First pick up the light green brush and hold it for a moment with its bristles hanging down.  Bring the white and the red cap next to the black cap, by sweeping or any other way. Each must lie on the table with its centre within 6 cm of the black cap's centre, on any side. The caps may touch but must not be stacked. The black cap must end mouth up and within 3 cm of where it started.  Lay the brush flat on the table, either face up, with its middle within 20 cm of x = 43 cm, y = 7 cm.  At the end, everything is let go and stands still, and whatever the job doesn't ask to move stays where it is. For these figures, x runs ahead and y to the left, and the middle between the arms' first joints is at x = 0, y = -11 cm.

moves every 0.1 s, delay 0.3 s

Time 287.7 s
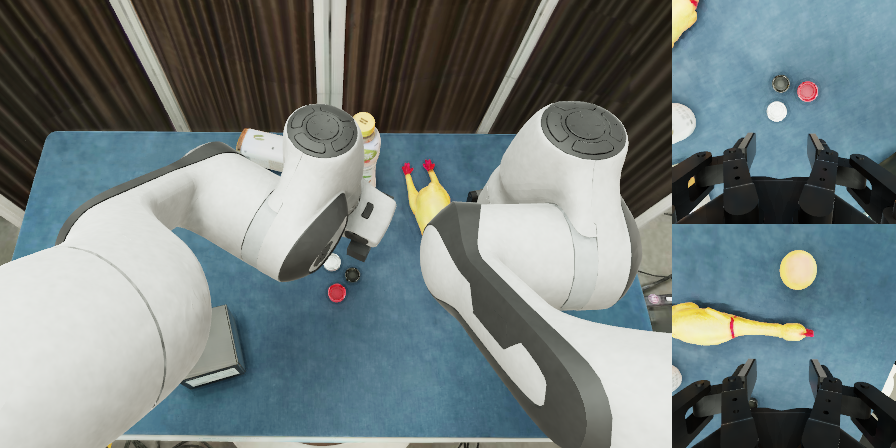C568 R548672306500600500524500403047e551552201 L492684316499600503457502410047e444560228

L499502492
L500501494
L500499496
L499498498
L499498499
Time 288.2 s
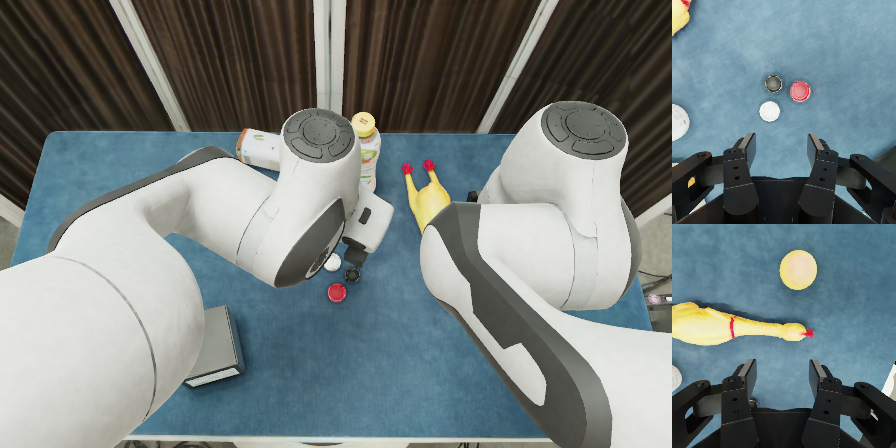C568 R548672306500600500524500403047e551552201 L491685313499600501457500410047e443559226

hold
hold
hold
hold
hold
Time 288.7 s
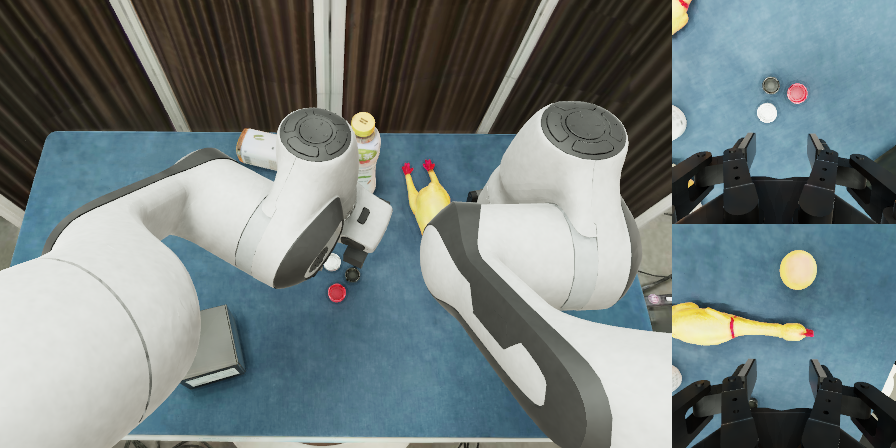C568 R548672306500600500524500403047e551552201 L491685313499600500458500409047e443559226

hold
hold
hold
hold
hold
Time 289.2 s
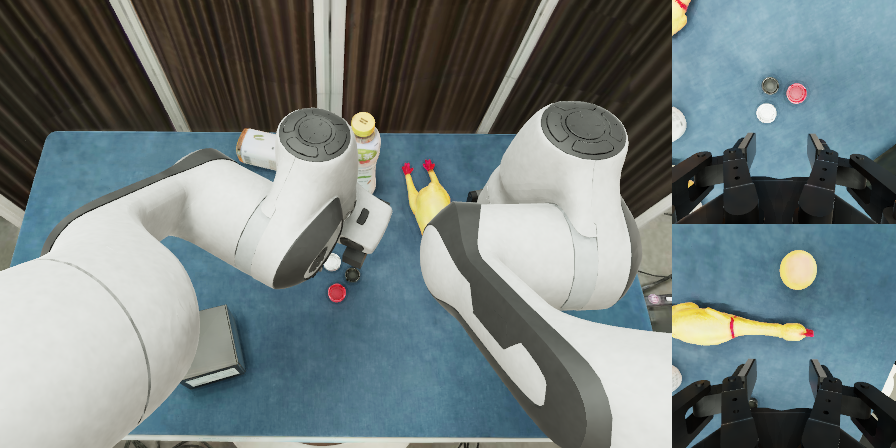C568 R548672306500600500524500403047e551552201 L491685313499600500457500410047e443559226

hold
hold
hold
hold
hold
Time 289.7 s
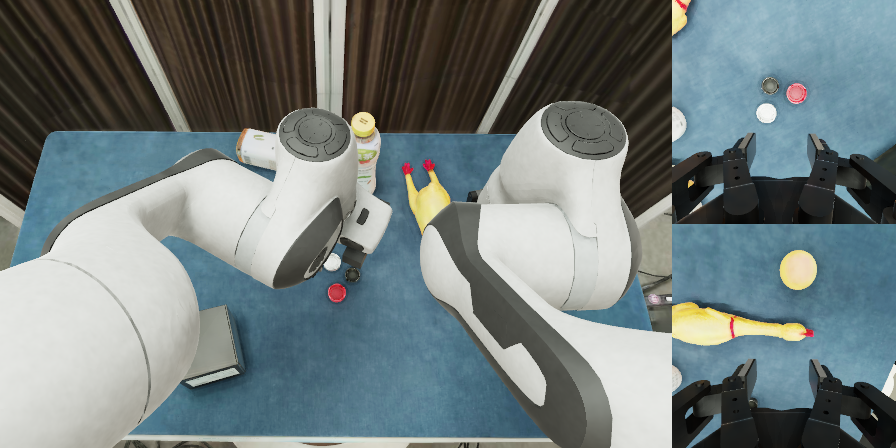C568 R548672306500600500524500403047e551552201 L491685313499600500457500410047e443559226

done
